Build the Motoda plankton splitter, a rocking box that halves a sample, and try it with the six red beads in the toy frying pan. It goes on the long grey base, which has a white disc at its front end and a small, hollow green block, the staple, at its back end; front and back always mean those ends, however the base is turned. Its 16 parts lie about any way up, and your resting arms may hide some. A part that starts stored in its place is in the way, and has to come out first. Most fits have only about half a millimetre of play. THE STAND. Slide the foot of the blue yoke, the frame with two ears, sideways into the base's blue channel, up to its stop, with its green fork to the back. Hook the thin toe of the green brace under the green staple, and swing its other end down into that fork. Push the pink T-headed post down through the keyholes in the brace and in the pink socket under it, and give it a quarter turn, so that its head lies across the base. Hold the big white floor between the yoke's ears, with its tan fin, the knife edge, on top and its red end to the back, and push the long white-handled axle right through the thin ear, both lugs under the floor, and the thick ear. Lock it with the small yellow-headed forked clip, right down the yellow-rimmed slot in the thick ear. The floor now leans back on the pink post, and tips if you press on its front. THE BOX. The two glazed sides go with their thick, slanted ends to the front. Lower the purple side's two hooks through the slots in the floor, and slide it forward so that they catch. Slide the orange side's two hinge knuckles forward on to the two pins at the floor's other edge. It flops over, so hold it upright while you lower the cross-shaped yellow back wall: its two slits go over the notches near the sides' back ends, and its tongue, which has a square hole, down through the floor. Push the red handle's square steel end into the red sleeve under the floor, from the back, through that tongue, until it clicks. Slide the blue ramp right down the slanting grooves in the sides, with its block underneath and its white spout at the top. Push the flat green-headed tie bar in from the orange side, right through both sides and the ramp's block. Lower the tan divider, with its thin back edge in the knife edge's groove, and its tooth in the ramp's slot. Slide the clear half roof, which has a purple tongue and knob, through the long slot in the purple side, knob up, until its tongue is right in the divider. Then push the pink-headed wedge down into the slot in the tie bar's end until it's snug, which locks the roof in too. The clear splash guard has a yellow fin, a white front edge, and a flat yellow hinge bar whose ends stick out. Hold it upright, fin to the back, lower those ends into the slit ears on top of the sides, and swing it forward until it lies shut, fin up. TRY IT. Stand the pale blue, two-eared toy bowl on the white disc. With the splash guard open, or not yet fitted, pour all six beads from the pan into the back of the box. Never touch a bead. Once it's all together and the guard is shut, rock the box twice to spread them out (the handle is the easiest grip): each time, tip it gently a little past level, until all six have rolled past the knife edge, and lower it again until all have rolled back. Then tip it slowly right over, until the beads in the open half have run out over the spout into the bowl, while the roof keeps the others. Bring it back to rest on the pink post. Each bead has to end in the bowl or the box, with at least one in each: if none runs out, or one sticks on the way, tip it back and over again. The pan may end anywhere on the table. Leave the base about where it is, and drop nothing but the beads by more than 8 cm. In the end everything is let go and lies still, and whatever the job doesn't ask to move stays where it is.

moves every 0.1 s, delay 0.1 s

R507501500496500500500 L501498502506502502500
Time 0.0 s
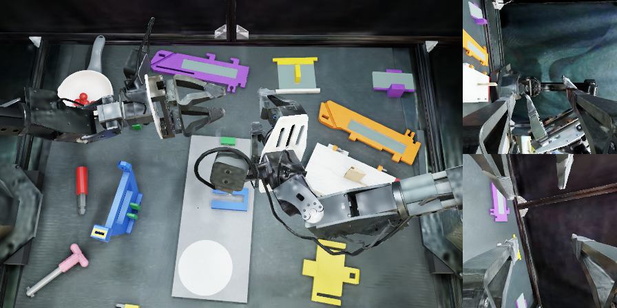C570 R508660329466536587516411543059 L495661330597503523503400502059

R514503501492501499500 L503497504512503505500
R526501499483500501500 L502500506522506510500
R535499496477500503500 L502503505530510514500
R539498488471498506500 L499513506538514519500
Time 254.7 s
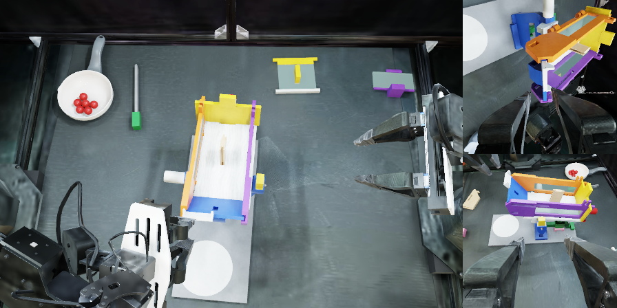C570 R540643299412547509510500600045 L482657277531579553509442581023

L475475503494483495500
L473487518494477496500
L470498533491470493500
L468506543489465491500
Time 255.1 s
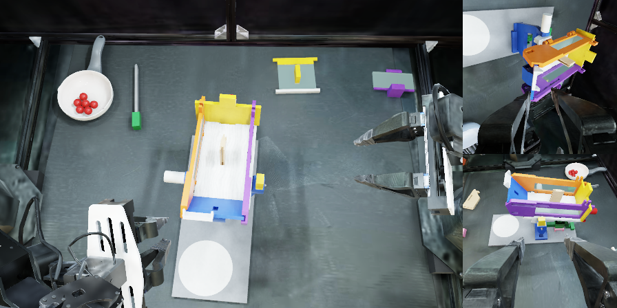C570 R540643299412547509510500600045 L474650277525580554488447584023

L467517553487460489510
L468525557486458488510
L470533560486458489506
L472538559486460489500
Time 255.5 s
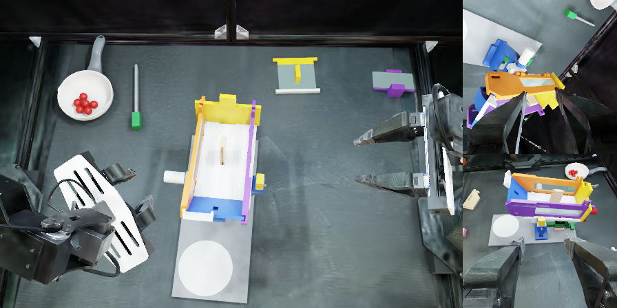C570 R540643299412547509510500600045 L463655295511586550441465573032

L473543558487462490500
L475544557487464490500
L477547554488466491500
L479549552488467491500
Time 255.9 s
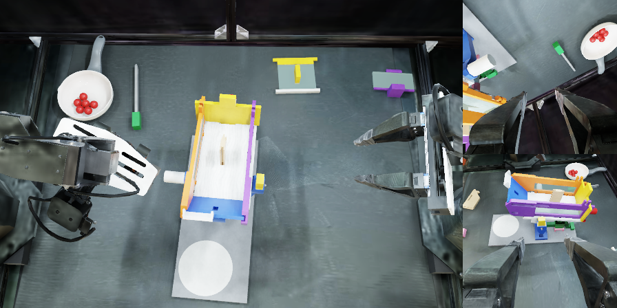C570 R540643299412547509510500600045 L454670316502592539410484542032

L481553549489470492500
L483556548490472492500
L485558542492477494500
L487558537493480495500
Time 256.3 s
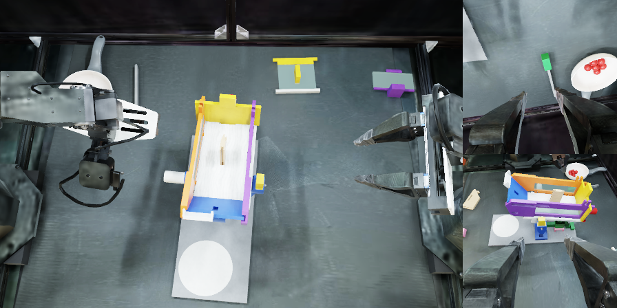C570 R540643299412547509510500600045 L449687334500596529400497509032

L491552526495487497500
L493546520496492499500
L494535512498495500500
L494527508499496500500
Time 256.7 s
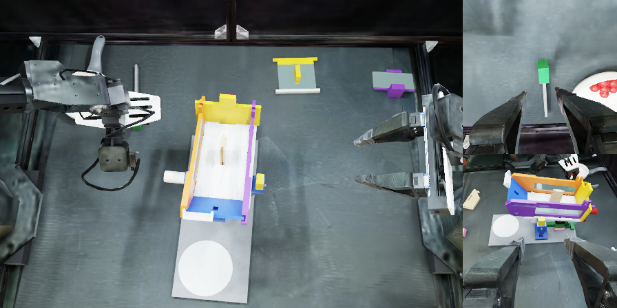C570 R540643299412547509510500600045 L447703343500597524400502495032

L495517504499497500500
L495510502
L496506500
L495505500
